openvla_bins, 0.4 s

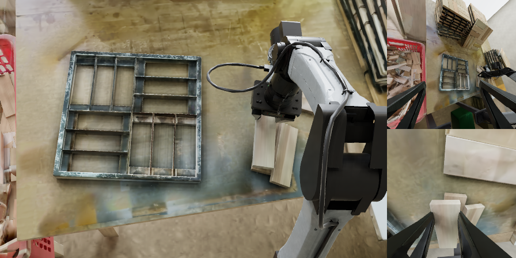R 167 -30 904, -8 41 91, 99 17 1, 43. L -354 -67 540, 27 -41 87, 91 -20 -38, 98. Camera 852, 8 -39 -92

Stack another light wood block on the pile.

172 128 128 129 125 119 0 128 128 128 128 128 128 255
